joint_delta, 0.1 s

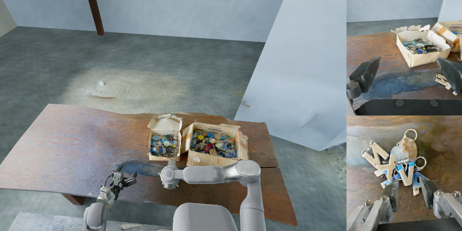R joints -150 -82 110 97 160 3 81, 430 105 47, 31 1 -95, 2 -100 0, 37. L joints 96 -60 -72 -135 -41 33 23, 420 338 199, 93 -25 -26, -26 -97 0, 88. Camera -52 79 1188, 67 4 -74, 9 -100 3

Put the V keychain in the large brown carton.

R482493484474486491482499
